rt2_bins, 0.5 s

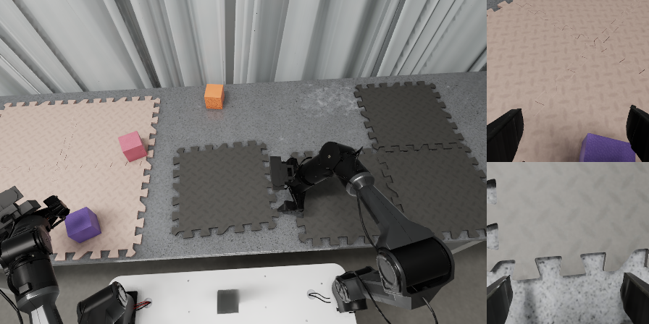R 245 -148 49, 6 45 -89, 100 -3 5, 88. L 186 442 158, 65 44 -62, 60 -80 5, 87. Camera -104 -34 795, 52 -2 -85, -7 -100 -2

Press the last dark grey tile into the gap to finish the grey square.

0 124 130 128 127 127 133 31 126 127 128 128 127 129 30
